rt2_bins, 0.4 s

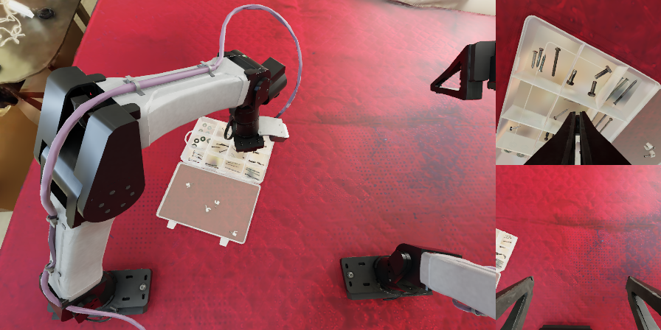R 279 -351 319, 48 0 -88, 2 -100 1, 90. L 319 -14 61, -1 -6 -100, -99 -12 2, 4. Camera 50 12 562, 40 -4 -92, -5 -100 2

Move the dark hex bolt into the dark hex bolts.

0 128 128 128 128 128 128 0 116 116 110 118 120 128 255
